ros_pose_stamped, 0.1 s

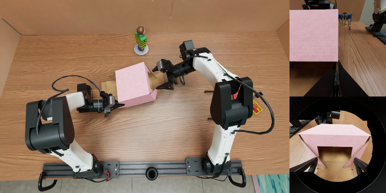R 392 -33 111, -12 86 -49, 99 13 -1, 94. L 286 134 60, 12 -95 -29, -99 -12 0, 3. Camera 55 32 784, 35 -1 -94, -3 -100 0
right_pose: {position: {x: 0.3922, y: -0.0328, z: 0.1105}, orientation: {x: -0.573, y: -0.646, z: -0.329, w: 0.382}}
right_gripper: {position: 0.0937}
left_pose: {position: {x: 0.2864, y: 0.1341, z: 0.0603}, orientation: {x: 0.602, y: -0.530, z: 0.446, w: 0.397}}
left_gripper: {position: 0.0026}

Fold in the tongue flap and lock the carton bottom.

right_pose: {position: {x: 0.3922, y: -0.0320, z: 0.1132}, orientation: {x: -0.568, y: -0.647, z: -0.334, w: 0.383}}
right_gripper: {position: 0.0938}
left_pose: {position: {x: 0.2865, y: 0.1343, z: 0.0598}, orientation: {x: 0.602, y: -0.531, z: 0.445, w: 0.396}}
left_gripper: {position: 0.0000}
